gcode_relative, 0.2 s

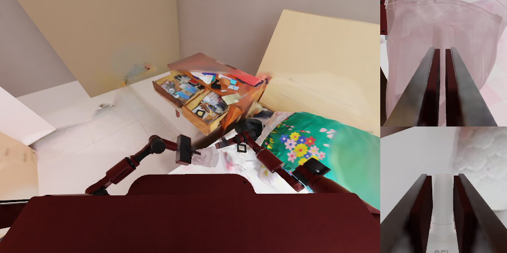R 628 -251 39, 39 12 -91, 29 -96 0, 14. L 461 -47 219, 5 -79 -62, -100 1 -8, 3. Base. Camera 95 3 938, 63 0 -78, -1 -100 0

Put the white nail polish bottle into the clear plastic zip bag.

T1 G91 G1 X-0.5 Y-0.2 Z27.0 A0.0 B0.0 C0.0 S0.0
T2 G91 G1 X0.0 Y0.0 Z0.0 A0.0 B0.0 C0.0 S0.0
